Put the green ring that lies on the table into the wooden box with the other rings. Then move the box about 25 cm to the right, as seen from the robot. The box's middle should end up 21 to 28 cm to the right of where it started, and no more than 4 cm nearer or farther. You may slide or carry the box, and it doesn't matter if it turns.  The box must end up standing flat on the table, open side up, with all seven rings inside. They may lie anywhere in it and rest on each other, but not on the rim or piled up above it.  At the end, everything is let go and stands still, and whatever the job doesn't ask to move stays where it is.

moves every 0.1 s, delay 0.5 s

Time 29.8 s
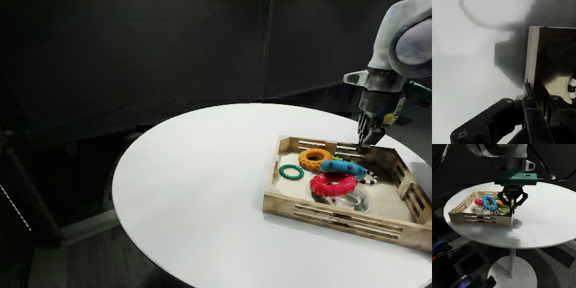C529 R600580376500600498465498406010e640444291

R516496519
R513496518
R510497518
R509497518
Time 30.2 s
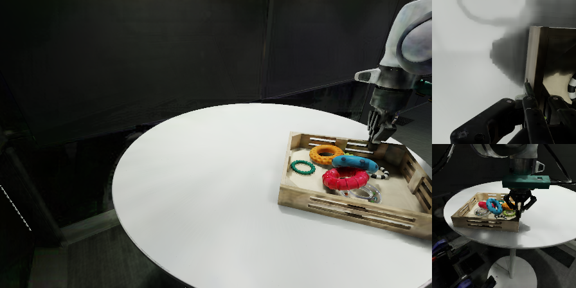C529 R609580380500600498465498406010e642444292

R508498518
R509498518
R509499519
R507499518
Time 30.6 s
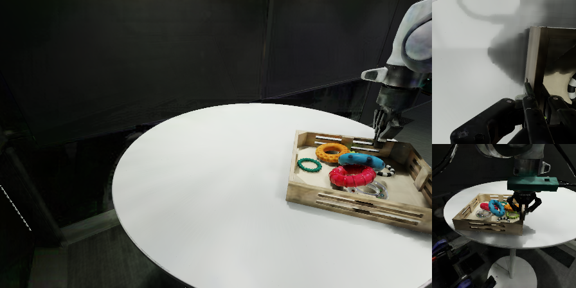C529 R614580382499600498465498406010e643444292

R505499518
R502499517
R501499516
R501499516
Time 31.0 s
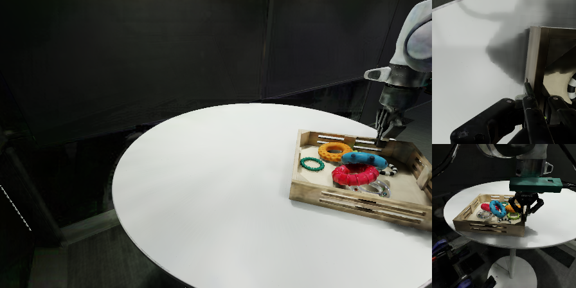C529 R617580383499600498465498406010e643444293

R501499516
R501499514
R500500510
R499500505
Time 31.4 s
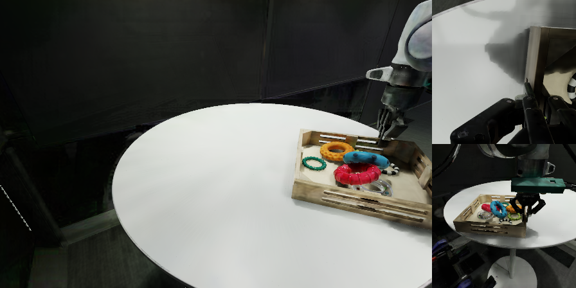C529 R618580384499600498466498406010e644444293

R498500501
R498500499
R499499497
R499499497
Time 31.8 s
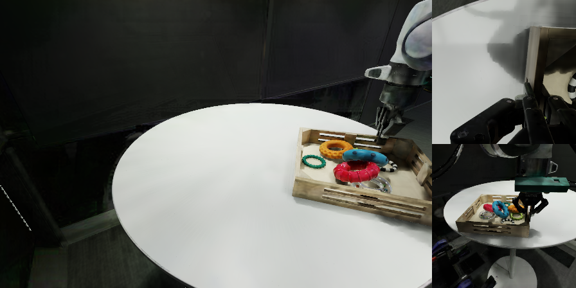C529 R619580387499600500466499406010e643444294

R499499496
R499499496
R499500496
R499500496
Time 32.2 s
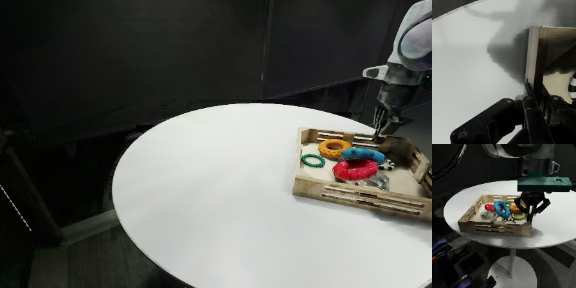C529 R618580388500600500466500406010e642445295

R499500496
R499500496
R499499497500500500540
R500499497500500500540
R500490497500500500540
R501481497500500500540
R502465498500501499540
R504452500500501499540
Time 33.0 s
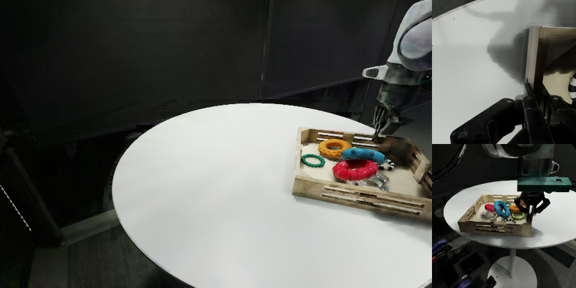C529 R618580388500600500466500406010e642445295

R505442501501500498538
R506438502501500498528
R507456502501500498519
R507475502501500498509
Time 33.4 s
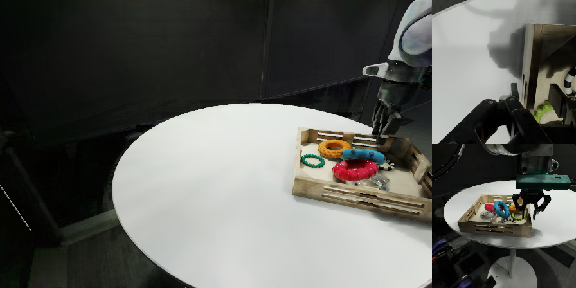C529 R617577387499600499466499406045e643444293

R508493503501500497500
R508502503501500496500
R508505504501500496500
R507504504501500496500
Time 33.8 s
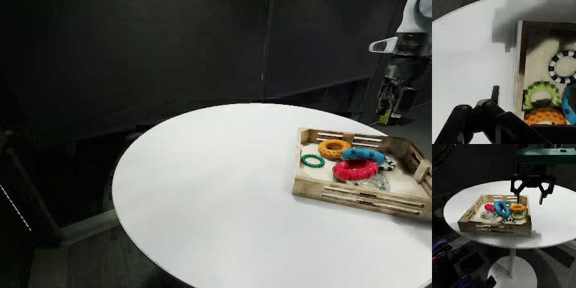C529 R616561387498600499466498406083e648441286

R506504504501500497500
R504504503
R502503503
R500502503
